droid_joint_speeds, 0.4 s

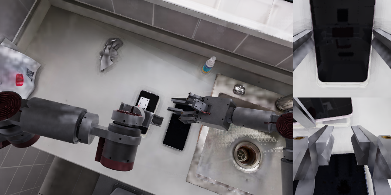R joints 150 -71 -114 -52 78 82 -62, 458 -62 55, 3 73 -69, 100 -5 -1, 23. L joints 14 110 -13 -49 -57 89 -83, 401 29 17, 21 0 -98, 0 -100 0, 71. Camera 275 -32 810, 23 8 -97, 35 -94 0

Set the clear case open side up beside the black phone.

[0.00, 0.00, 0.00, 0.00, 0.00, 0.00, 0.00, 0.71, -0.04, -0.01, 0.07, 0.03, -0.11, -0.05, 0.00, 0.00]
